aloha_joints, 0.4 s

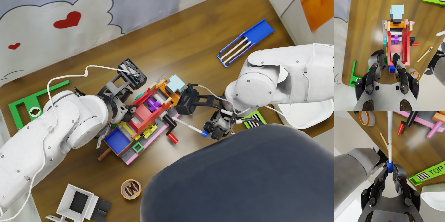R joints 25 -27 -34 -128 27 12 56, 236 -129 199, -20 42 -88, 59 -67 -45, 13. L joints 2 -49 4 -106 12 -5 -50, 407 32 201, 17 -47 -86, -94 -33 -1, 22. Camera 179 25 1030, 20 -9 -98, -42 -91 0
[0.040, -0.852, 0.067, -1.850, 0.211, -0.096, -0.867, 0.18, 0.432, -0.479, -0.588, -2.231, 0.465, 0.208, 0.979, 0.11]

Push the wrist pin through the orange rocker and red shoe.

[0.070, -0.951, 0.089, -1.762, 0.236, -0.076, -0.856, 0.19, 0.304, -0.485, -0.624, -2.149, 0.509, 0.216, 0.840, 0.00]
